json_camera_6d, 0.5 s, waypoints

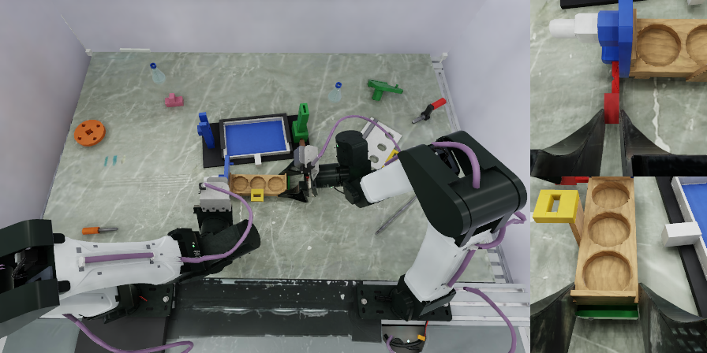R 44 21 748, -97 9 23, 1 -92 38, 52. L -107 80 716, -2 -58 81, 100 -1 1, 13. Camera 720, 0 -39 -92
{"right": {"position": [0.044, 0.021, 0.748], "rotation": [-0.249, -0.374, -0.893, 0.011, -0.924, 0.383], "gripper": 0.052}, "left": {"position": [-0.107, 0.080, 0.716], "rotation": [-0.001, -0.814, -0.581, 1.000, -0.010, 0.012], "gripper": 0.013}}

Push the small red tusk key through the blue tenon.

{"right": {"position": [0.044, 0.021, 0.748], "rotation": [-0.249, -0.373, -0.894, 0.012, -0.924, 0.383], "gripper": 0.011}, "left": {"position": [-0.107, 0.071, 0.721], "rotation": [-0.008, -0.807, -0.591, 1.000, -0.011, 0.002], "gripper": 0.000}}
